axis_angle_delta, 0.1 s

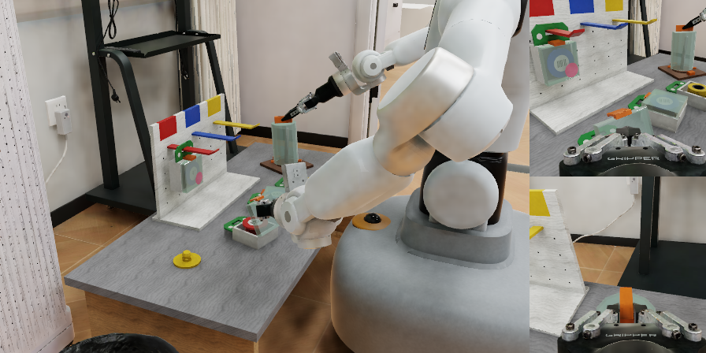R 539 -296 419, 79 26 -55, 26 -96 -8, 16. L 398 187 363, 61 -70 -37, -75 -66 1, 0. Camera -23 1165 877, 36 -85 -38, -92 -39 0

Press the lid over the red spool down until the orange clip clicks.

right position: -0.8 0.4 -0.3; rotation: -0.54 -0.84 -0.04 1.7; gripper: 0.2
left position: 3.2 -1.1 0.0; rotation: -0.46 -0.65 0.60 0.8
